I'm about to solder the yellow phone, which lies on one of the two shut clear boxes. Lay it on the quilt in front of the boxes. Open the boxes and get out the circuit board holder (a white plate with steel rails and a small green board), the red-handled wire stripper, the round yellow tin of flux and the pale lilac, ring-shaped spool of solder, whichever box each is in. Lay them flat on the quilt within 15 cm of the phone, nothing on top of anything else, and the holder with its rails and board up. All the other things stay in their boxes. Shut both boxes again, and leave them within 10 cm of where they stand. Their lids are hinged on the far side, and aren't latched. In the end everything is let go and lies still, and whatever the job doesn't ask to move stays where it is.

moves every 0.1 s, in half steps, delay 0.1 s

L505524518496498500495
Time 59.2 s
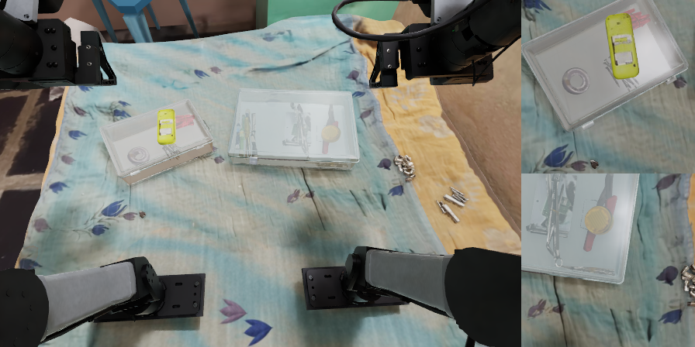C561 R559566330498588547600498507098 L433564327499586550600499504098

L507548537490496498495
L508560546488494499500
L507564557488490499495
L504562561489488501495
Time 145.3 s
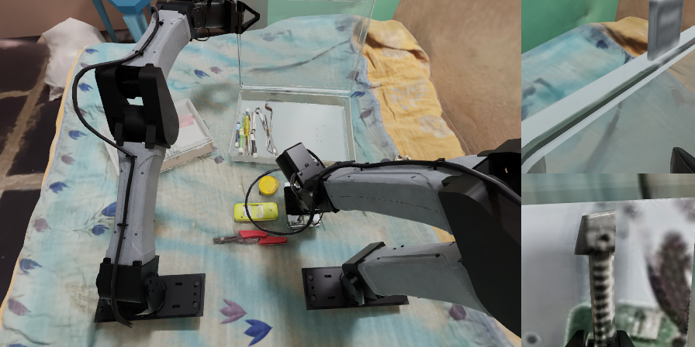C561 R530649312504595531600494505022 L497589423578528557562483424061

hold
hold
hold
R501472497 L500496487508504507500
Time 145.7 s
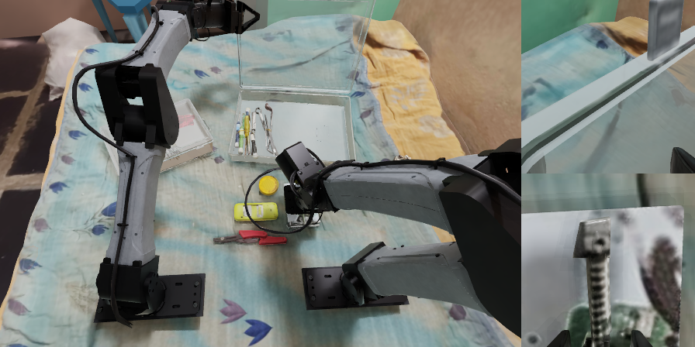C561 R530649312505595531600494504029 L497589423578528557562483424061

R503442496 L501494475514508515500
R502418499 L500488464520510521500
R516414496502496490500 L502456456532512527500
R533424490500492478500 L503434453539514527500
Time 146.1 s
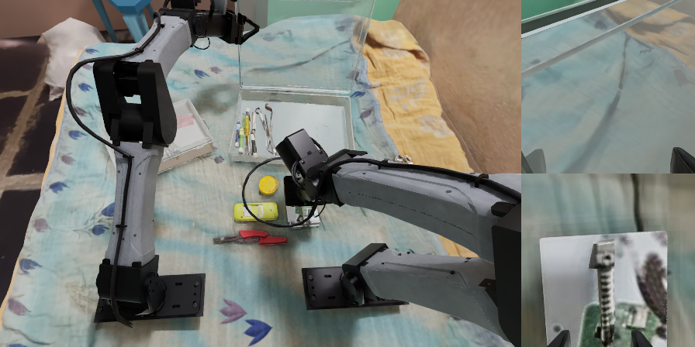C561 R528638315503594535600496504029 L497595421577533555561486422061

R543440487497490472500 L504430455540514527500
R551448494502484463509 L507430452544516529500
R557450502505478457509 L508434444547518535500
R564454510509476453510 L508436440549518538500
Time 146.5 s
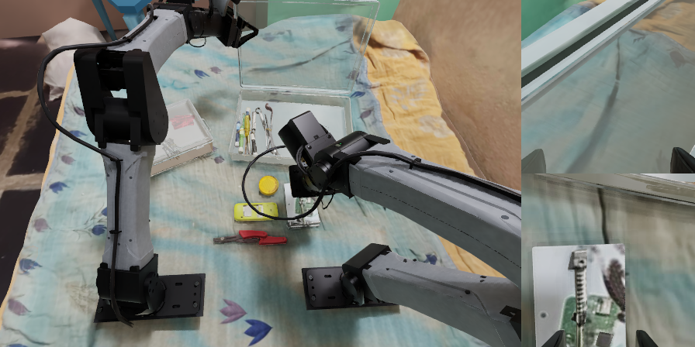C561 R533627315511592538599485507035 L496592414576536554556504417061

R565454516513474451505 L508436436552520541500
R565456521515474450507 L508442428552520541500
R565454525515474450505 L505452426550520542500
R564454528515476450508 L502466420549518543500
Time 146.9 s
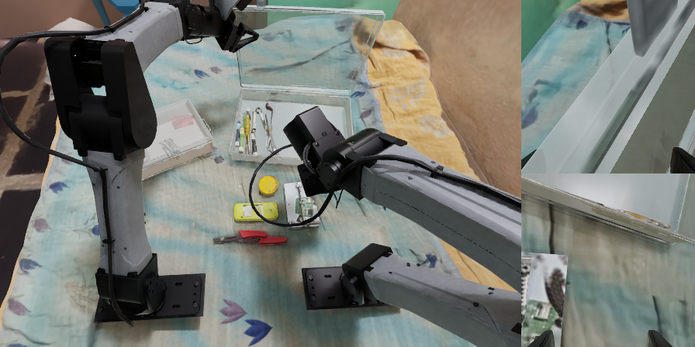C561 R540620317524585547592464516045 L498588404575539553544529415061

R564454528517474449505 L496476421549516543500
R560454530518474451508 L494492418547512543500
R558456531518474451505 L494498418550510544500
R541472524512480462500 L494492445540506534500
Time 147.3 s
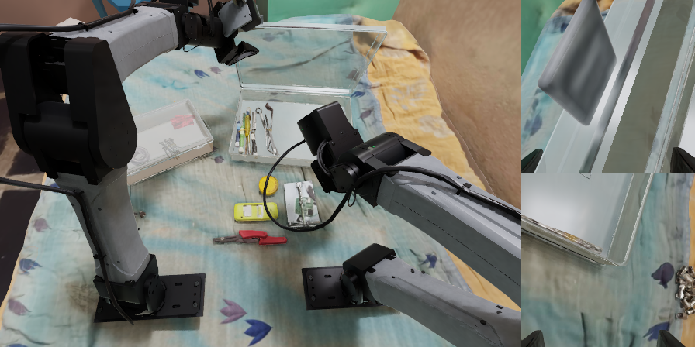C561 R549612321536573558580444522055 L499588390573544553528551419061

R538474526510480463505 L494494449540502531500
R539472527513480464505 L493502447542498530500
R534476523511484469500 L492506448536496527500
R521482519509488478500 L496502448539496527500
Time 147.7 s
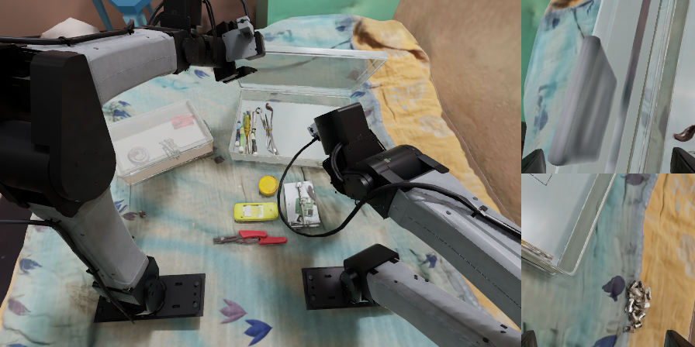C561 R556608323542563565567430525061 L498593380567548557516565426061

R506492517504492487500 L498498452544494529500
R504500512503496492500 L499498453540494525500
R504504507502498495500 L495510455536490527500
R505506506 L490520463537484528500
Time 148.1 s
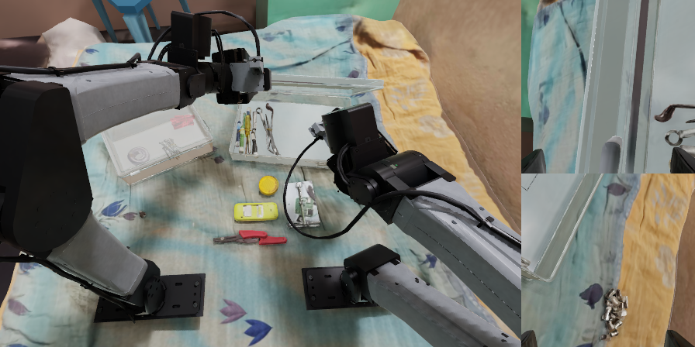C561 R557606325543559568562426526061 L500598369561549562506575435061

R503506505 L485524467534482527500
R503506505 L483526471534478527500
R503506505 L481520476535474525500
R503506505 L482522473534472523500
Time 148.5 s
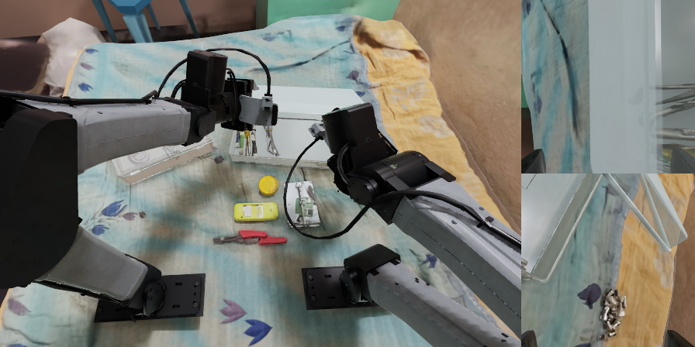C561 R557606325543559568561425526061 L500609360551552568496581441061

R503506505 L482524473531470522500
R503506505 L479524477530468519500
R502504504 L477526478529468517500
L475510490525472510500
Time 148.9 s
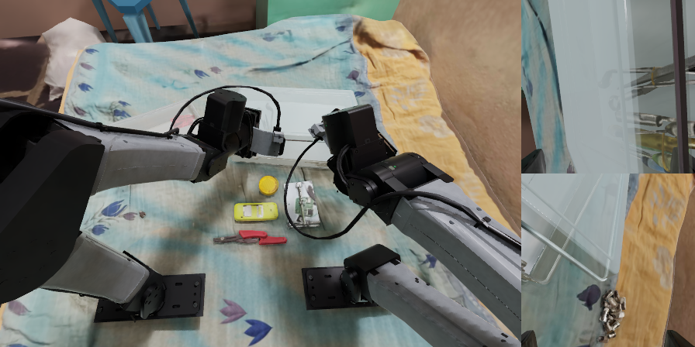C561 R557606325543558569561425526061 L501619351538553576489584447061

L474518484522474507500
L474524475518476504500
L476534463515478503500
L480538474513482498500
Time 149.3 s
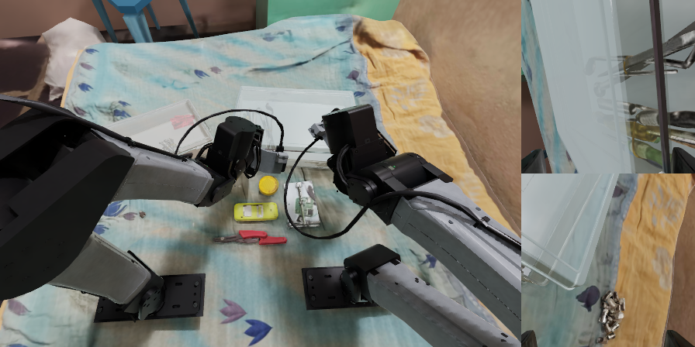C561 R557606326543558569561425525061 L500626345530550581485586452061

L483532493512484494500
L484524504513484491500
L487522500513486491500
L485510471512488492500
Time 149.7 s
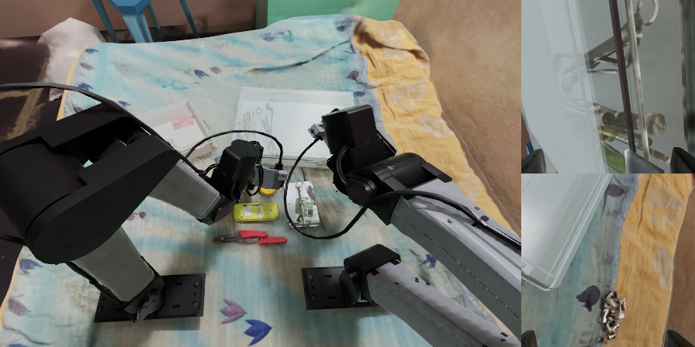C561 R557606326543558569561425525061 L499636342526550582485587452061

L483498448510490493500
L483486457507490492500
L480460474509488491500
L479440490511486490500
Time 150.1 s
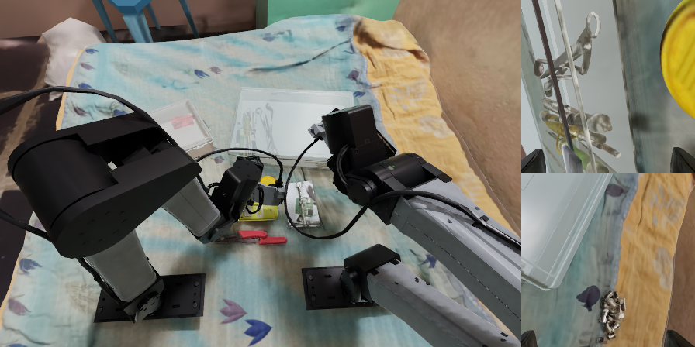C561 R557606326543558569561425525061 L499639333527550582483587453061

L478440489507488492500
L477460485501490497500
L473482482496490502500
L470494481496490505500
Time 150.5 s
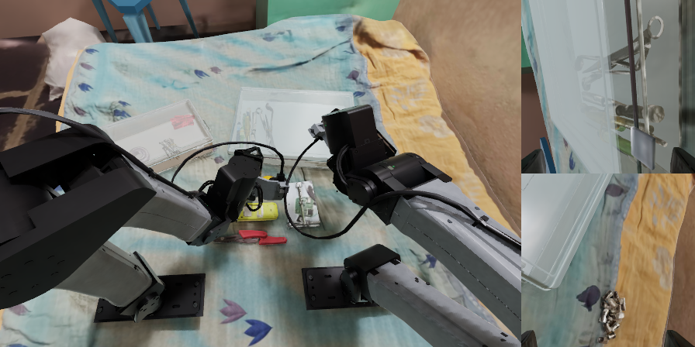C561 R557606326543558569561425525061 L500629333529543586490590458061

L471496483496490505500
L472494485497490504500
L475492486497490504500
L476490488499490503500
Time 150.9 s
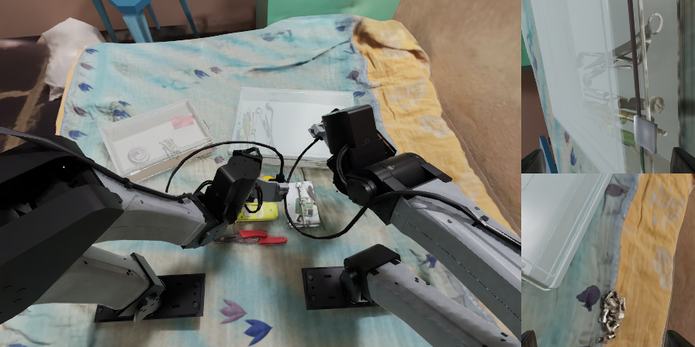C561 R557606326543558569561425525061 L499627331528544585488590457061

L475494490498490501500
L477498494498490501500
L478502496498490501500
L479502497498490501500
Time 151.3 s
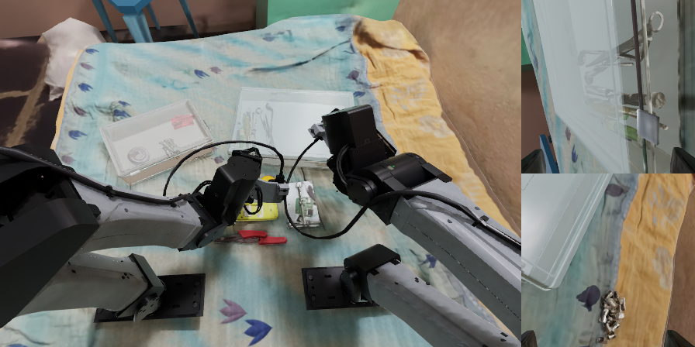C561 R557606326543558569561425525061 L499625330527545585488589456061

L479500499500492500500
L482498500502492499500
L482496500502492499500
L482496500502492499500
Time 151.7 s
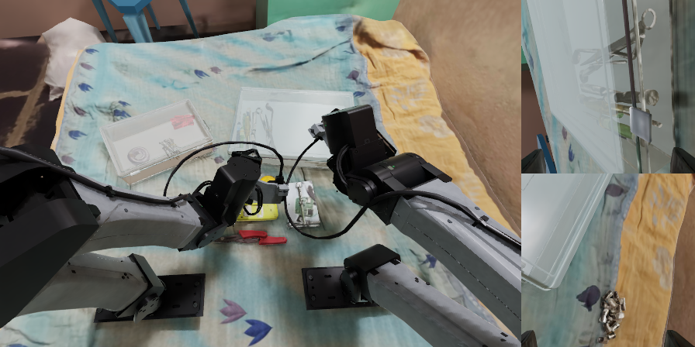C561 R557606326543558569561425525061 L498626329527546585487589456061

L483496502502492499500
L483496502502492499500
L482496500502492499500
L482496500502492499500
L482496500502492499500
L482496500502492499500
L463472494500488496500
L446452487499486494500
L435436482496484493500
L445462485495488498500
L436496485483478497500
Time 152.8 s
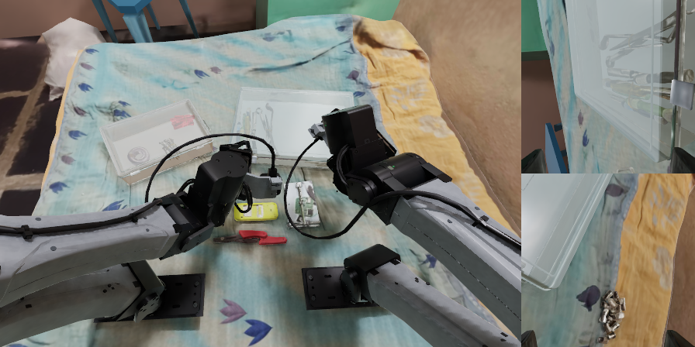C561 R557606326543558569561425525061 L493615328526541588496591459061

L429512484476470492500
L421508486475460481500
L421494491478454475500
L425496493479452472500
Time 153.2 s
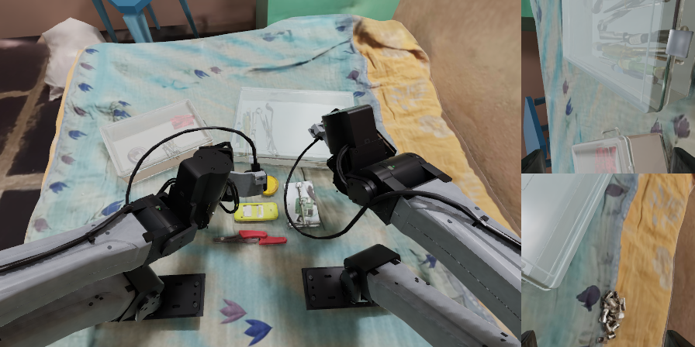C561 R557606326543558569561425525061 L484614325517547587507587452061

L425496493478450471500
L424496492478450471500
L424494492480450470500
L426492491480452470500
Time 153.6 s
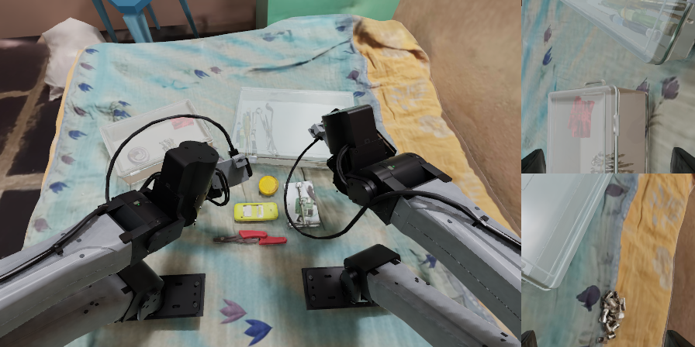C561 R557606326544558569561425525061 L473613325504553584531580448061

L427494490480452470500
L431494488479454468500
L435494486479456468500
L436494485479456468500
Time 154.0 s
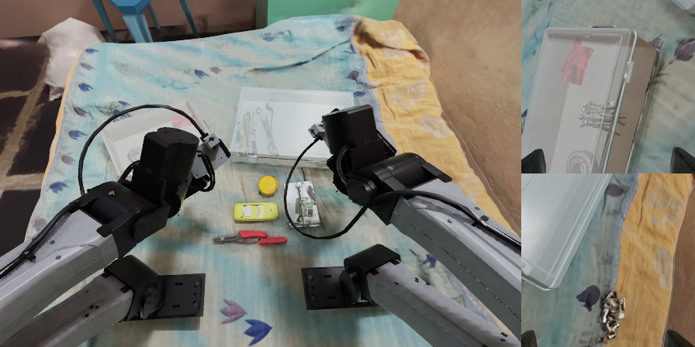C561 R557606326544558569561425525061 L461611324491561579554569453061

L441492485481458467500
L443492484480458465500
L443494484480458465500
L443496484480460465500
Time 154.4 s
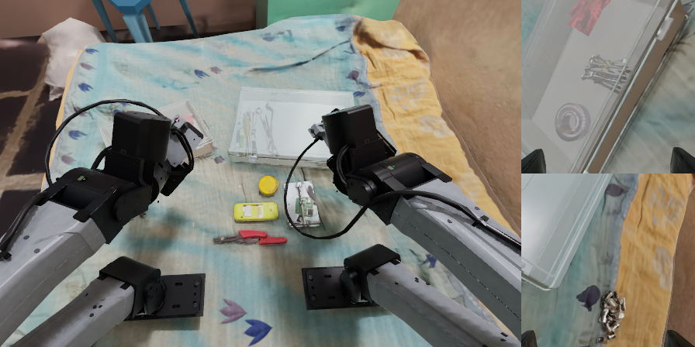C561 R557606326544558569561425525061 L450609323482569571575556464061

L445496485480460465500
L447496484480462465500
L450494485480462465500
L471496488485476474500
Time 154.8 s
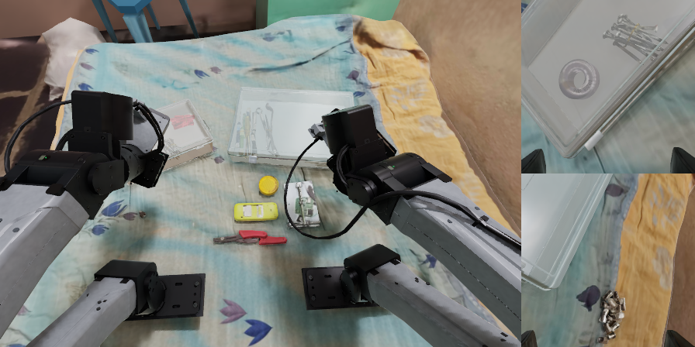C561 R557606326544558569561425525061 L439608321478577560589541480061

L493500490489488483500
R471504504503486496500 L507500492495498491500
R442510509505474493500 L507498496497500495500
R429510511507470492500 L504496500
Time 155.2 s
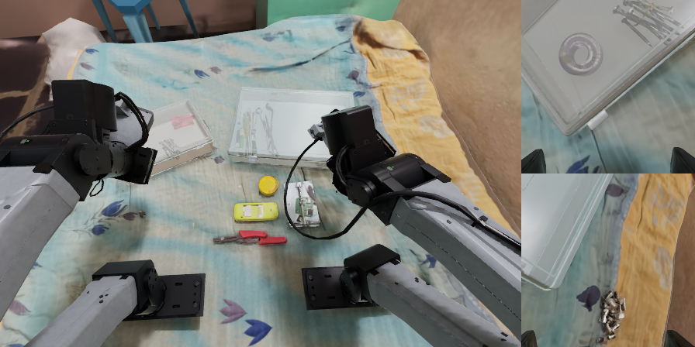C561 R556607326542558570559424527061 L435608320479582553593533487061

R422506515510468493500 L504494500
R420502519512468494500 L503494501
R426500518512470494500 L503494501
R421502518512468494500 L503494501
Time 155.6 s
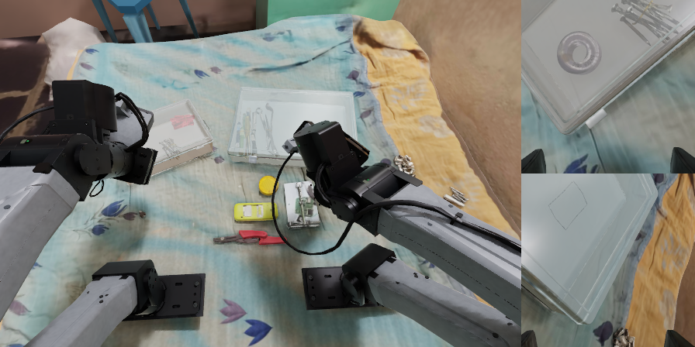C561 R543610327531555578549421536061 L435609319479582553594533487061

R415500519514466493500 L503494501
R420498519512468494500 L503494501
R415498519512468494500 L503494501
R412496520515466495500 L501494502
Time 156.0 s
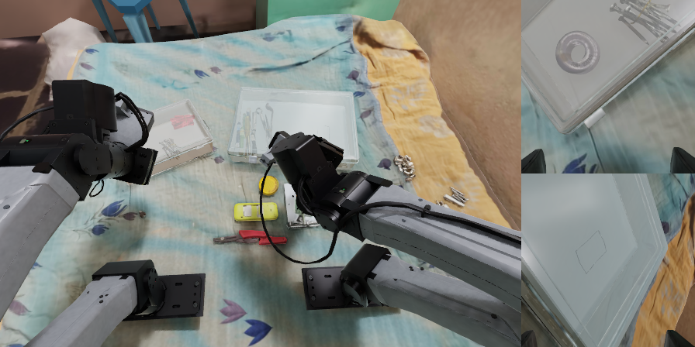C561 R532613328520551584538417542061 L436608319479582553594532486061

R417496518513466495500 L501496502
R414496517514464497500
R406494519514462497500
R404496515513462498500
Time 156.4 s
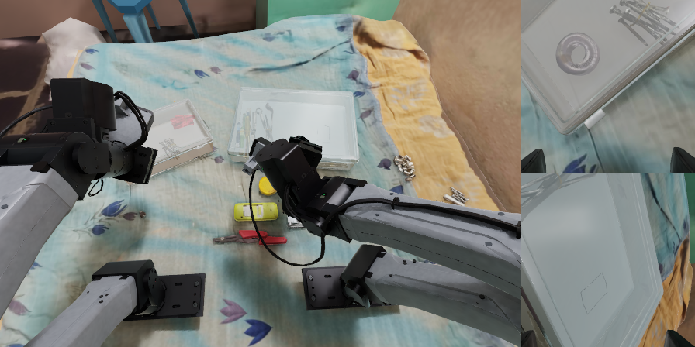C561 R521615331509547588526414543061 L436608319480582553594532486061

R399498513511458499500
R395496513513456498500
R401496512511458499500
R395496511511456499500
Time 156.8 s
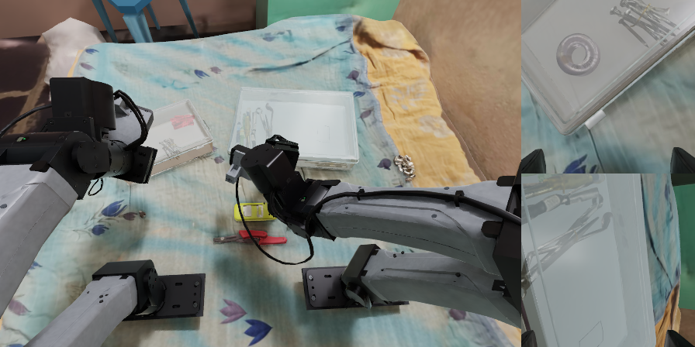C561 R509617333496544590513411544061 L436608320480582553594532486061

R389492512512454501500
R394488512513458503500
R386482513513456503500
R379478514513454504500
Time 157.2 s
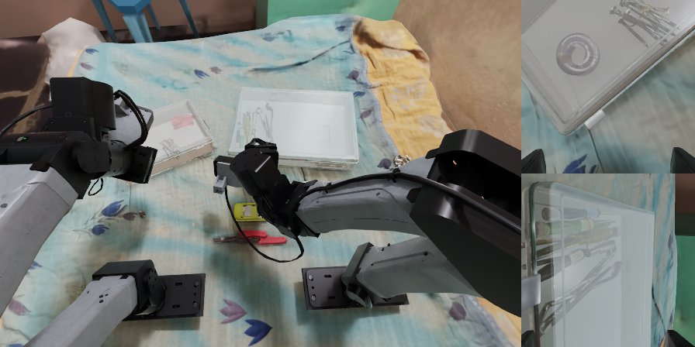C561 R498622334483543588500410544061 L436608320480582553594532486061

R386478513513456504500
R386482509513454503500
R386484506512452501500
R388484505510454502500
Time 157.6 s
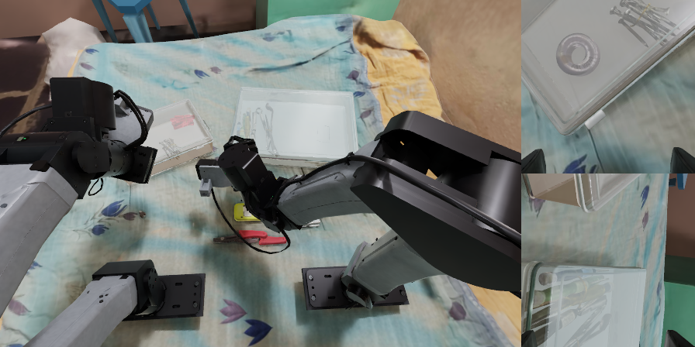C561 R485623336469541586490409540061 L436608320480582553594532486061

R400488506511460503500
R415492505509466504500
R427496506506472504500
R436492506505476506500
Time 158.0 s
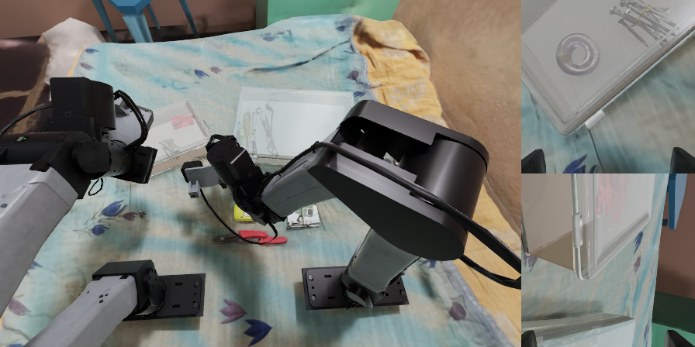C561 R474625338458540581481408536061 L436608320480582553594532486061

R448486504505480506500
R458490506504484507500
R465494507504488507500
R465496511504490507500
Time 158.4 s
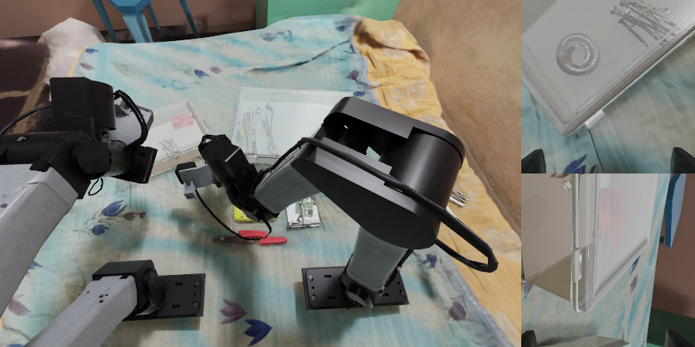C561 R470625339453540579479408533061 L436608320480582553594532486061

R468498512504492507500
R469494514502492508500
R472492512502492508500
R475488508502492508500
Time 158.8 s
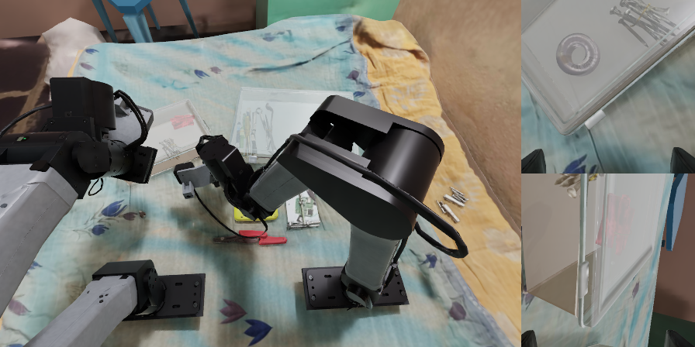C561 R468627341452540579478408533061 L436608320480582553594532486061

R477488503502492508500
R476488501502492508500
R479488502502492508500
R479490502501492506500
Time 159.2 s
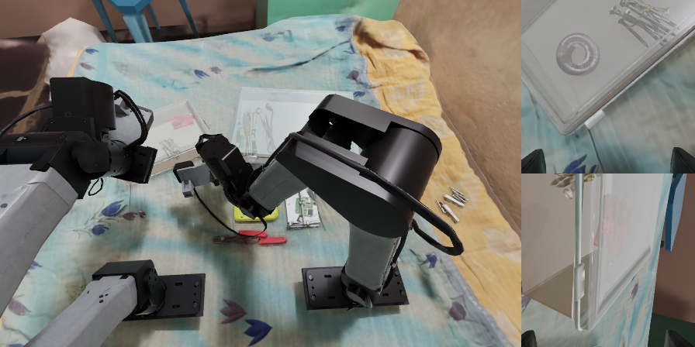C561 R468627341452539578478408533061 L436608320480582553594532486061

R479490502501494506500
R479490502501494506500
R479490502503494505500
R480490501503494505500
R480490501501494506500
R479490499501494506500
R479490499501494506500
R480490501501494506500
R480490501501494506500
R469508509501494506500 L494500496498488496500
R459528516501494506500 L485500492494478492500
R450528530501494506500 L478502489490468489500
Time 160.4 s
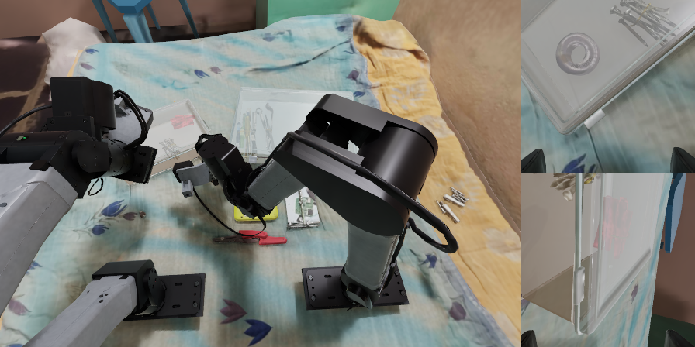C561 R467629342452539578478408533061 L436608320480583552594531488061

R449516537502494508500 L475502486490462489500
R449490546505494511500 L472506481487458488500
R450480548505492511500 L469506478487456491500
R461462533502490508500 L468506476487456491505
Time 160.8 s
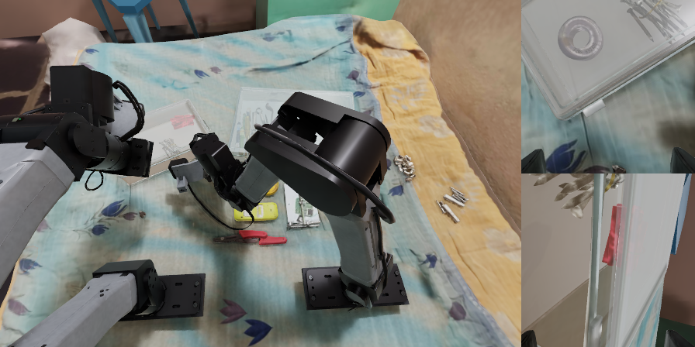C561 R462633348452539579479408533061 L434607319478587545597524501061

R471450517501488506500 L467504474487456491505
R477436507497486504500 L466504473487456491505
R477414507498484505500 L467504474485456492500
R471398526493472513500 L468506473485456492500
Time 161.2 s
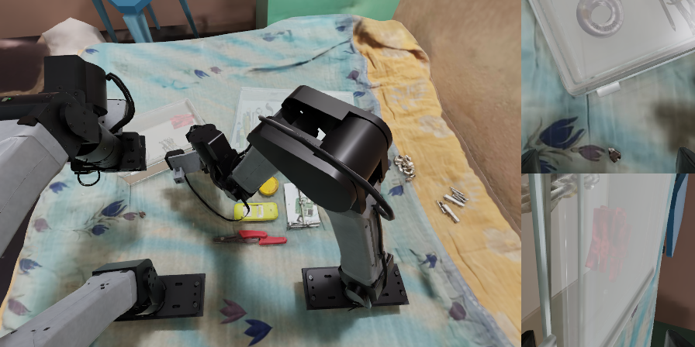C561 R460630351451540578478408533061 L431607318476590536596518519067

R463394541488462515500 L470508473485458492500
R464416534488464515500 L476506474487468496500
R460424527481458516500 L476506474486468494500
R457434517472454516500 L473504473486464494500
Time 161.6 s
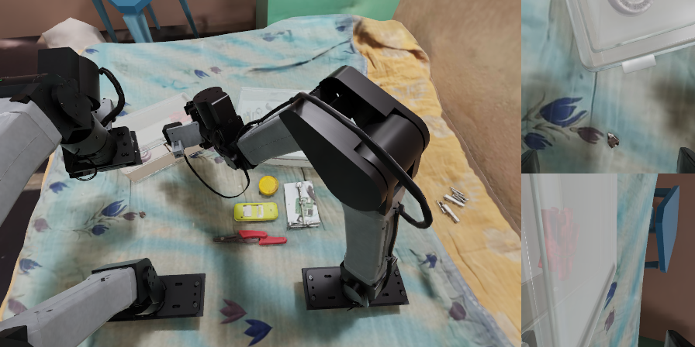C561 R459617361442540571480409536061 L428607316475593527592515535067

R454428524467452524500 L470506473485460492505
R457426526464454530500 L474506471484458490505
R461450520458458533500 L482506473486470494500
R461480511450462534500 L491506478489482497500
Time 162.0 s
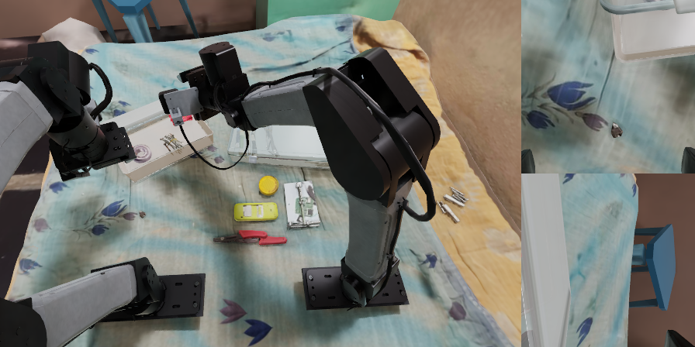C561 R455603369427538557484410541061 L424607315475595517585513550072

R460496505446466534500 L496506479492492497500
R457494504445470537500 L495506482493494499500
R456484507446474539500 L496506484494496501500
R457478508447478541500 L495504487494496501500
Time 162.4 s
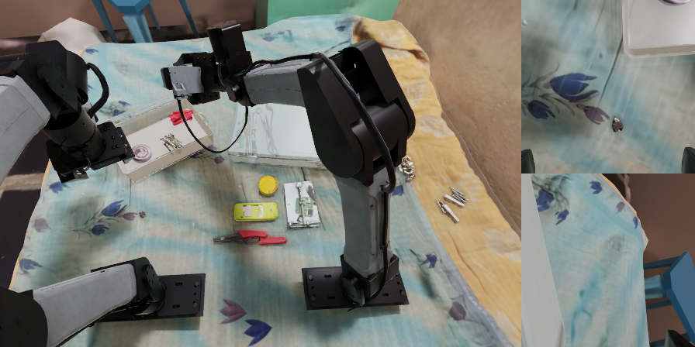C561 R451602375416536540493418557061 L424607314476596515583513554072

R458478510445480542500 L495504487494496501500
R461480511444482540500 L495504487494498501500
R461482516444486540500 L495504487494498501500
R462478517446488539500 L495506487494498501500
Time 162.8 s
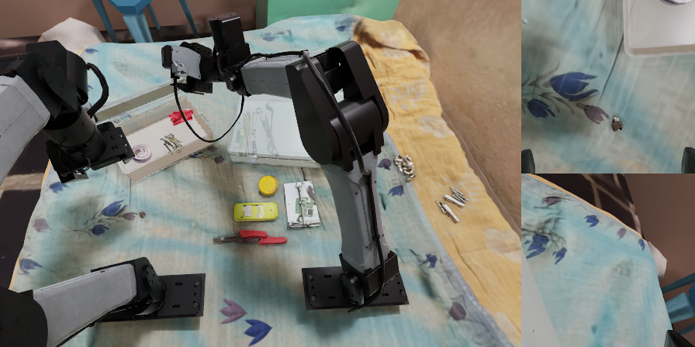C561 R446600380409528529504434575061 L424607314476596515583513555072

R463480519446490539500 L495512512494498501500
R465482520447492536500 L495518539494498501500
R468486521446492534500 L495522561
R470490520445492533500 L495524570
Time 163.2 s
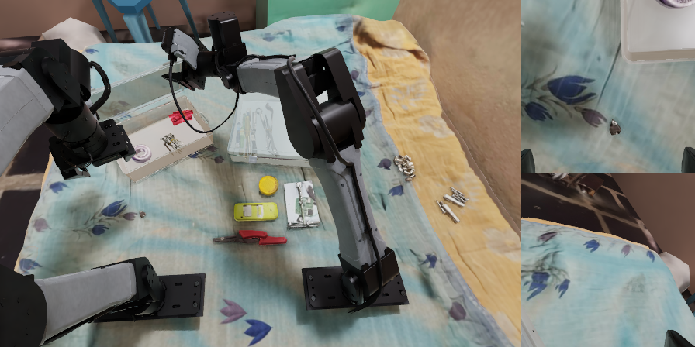C561 R442600385405519524513455588061 L423609317477596512583513555072

R472494521445492533500 L494520572
R472498521444492531500 L493520573
R475500522444490531500 L493524573
R475502522443490529500 L493528571
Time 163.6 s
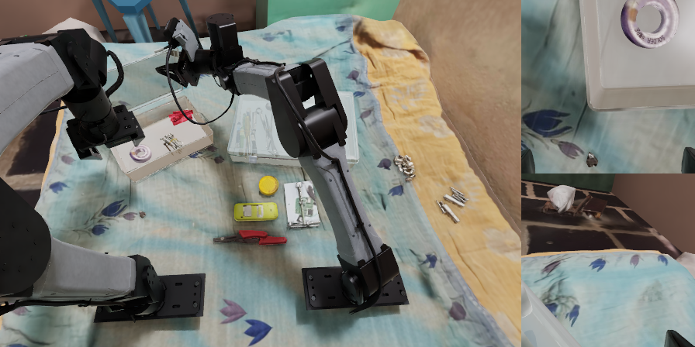C561 R438600390403511521519481596061 L423612329477597512583513555072

R480504519447490527500 L492536560
R483504515451490523500 L491536547
R485504510458490519500 L489534535498498505500
R490500503471490515500 L489522522498498505500
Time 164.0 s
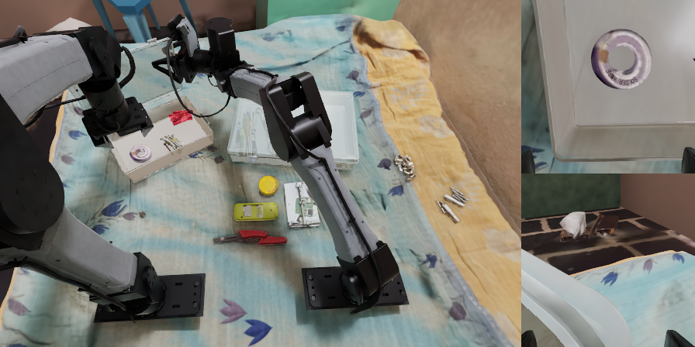C561 R435602395402503519519506598061 L424618339478597512583512555072

R491500500475492513500 L490520516498498505500
R493500499479492511500 L491520513498498505500
R492500502481492512500 L490522512498498505500
R492504502485492510500 L492524511498498505500
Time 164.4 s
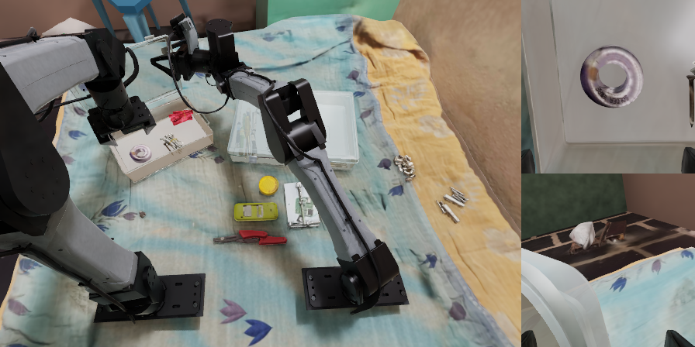C561 R434602397402500518518519596061 L423620343478597513583512555072

R493506499484492508500 L491522509496498506500
R495508498486492507500 L491520509496498506500
R495506498486492507500 L490520507496498505500
R495506498488492506500 L489518505496498506500
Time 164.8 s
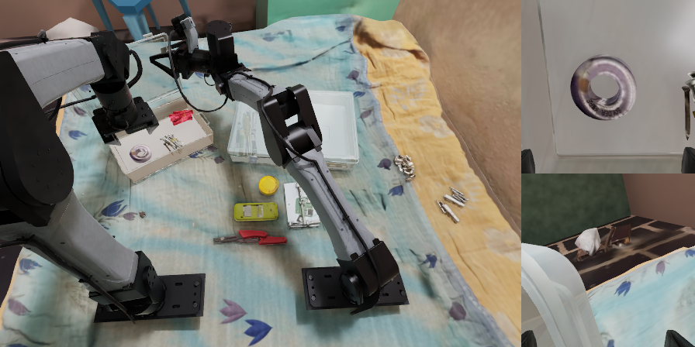C561 R433602398402498518517526595061 L423623345478597513582512555072

R495506496491492505500 L491512500496498506500
R496508493495492503500 L491510496496500506500
R498508492496492500500 L490508494496500505500
R498508492496494500500 L489508492496500505500
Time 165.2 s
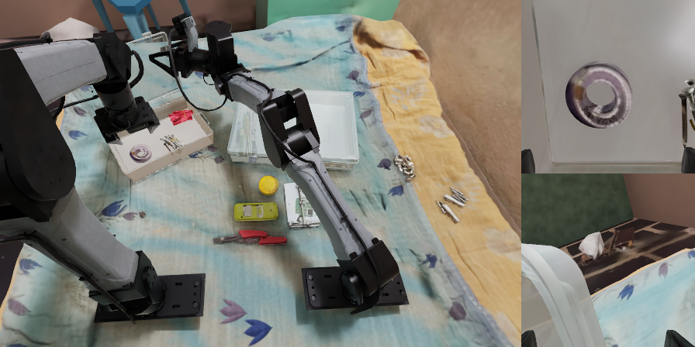C561 R433602399402496518516529594061 L423624347477596514582511556072

R498510492496494500500 L491508491494500505500
R498510492496494500500 L491508491494500505500
R498510492496494500500 L491508491494500505500
R498510492497494499500 L491508491494500505500
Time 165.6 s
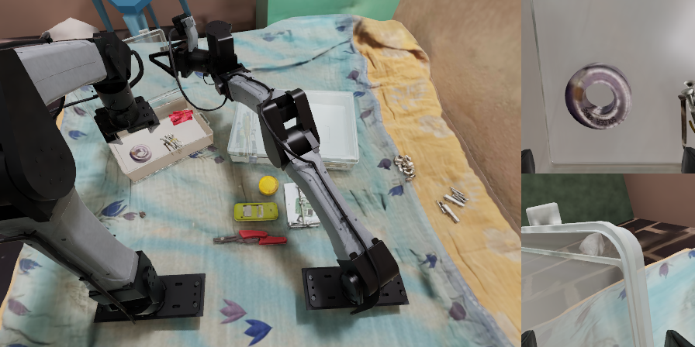C561 R433602399402496518516530594061 L423624347477596514582511556072

R498510492498494501500 L491508491494500505500
R498510492498494501500 L491508491496500505500
R498510492498494501500 L494506492
R498510492498494501500 L496504493
